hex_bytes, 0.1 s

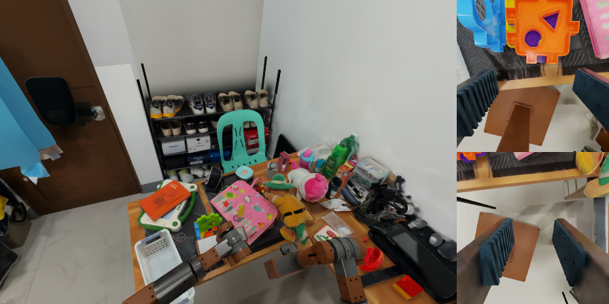R 184 738 285, -8 96 27, 96 0 28, 35. L -27 797 361, -8 97 24, 95 0 32, 71. Base. Camera 920, 1 66 75, 100 -1 0

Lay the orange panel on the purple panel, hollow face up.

80080080080080080098C83F7BE71D7F28097F92E0800800800
